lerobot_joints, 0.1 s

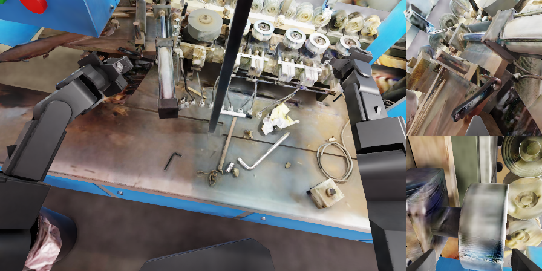R joints -69 33 34 -16 45 7 6, 726 -590 244, 86 -46 -21, 18 -11 98, 56. L joints 70 -35 -59 67 19 -23 -12, 690 182 320, 83 -50 -26, -50 -45 -74, 0. Camera 230 88 766, 42 -16 -89, -18 -98 9
{"right_j1.pos": -69.4, "right_j2.pos": 32.7, "right_j3.pos": 33.6, "right_j4.pos": -16.3, "right_j5.pos": 45.1, "right_j6.pos": 6.8, "right_j7.pos": 5.8, "right_grip.pos": 56, "left_j1.pos": 69.7, "left_j2.pos": -35.1, "left_j3.pos": -58.7, "left_j4.pos": 67.5, "left_j5.pos": 19.1, "left_j6.pos": -23.3, "left_j7.pos": -12.4, "left_grip.pos": 0}

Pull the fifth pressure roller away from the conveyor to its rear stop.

{"right_j1.pos": -69.7, "right_j2.pos": 32.6, "right_j3.pos": 33.9, "right_j4.pos": -16.2, "right_j5.pos": 45.5, "right_j6.pos": 6.9, "right_j7.pos": 5.2, "right_grip.pos": 57, "left_j1.pos": 69.7, "left_j2.pos": -35.1, "left_j3.pos": -58.7, "left_j4.pos": 67.5, "left_j5.pos": 19.1, "left_j6.pos": -23.3, "left_j7.pos": -12.4, "left_grip.pos": 0}
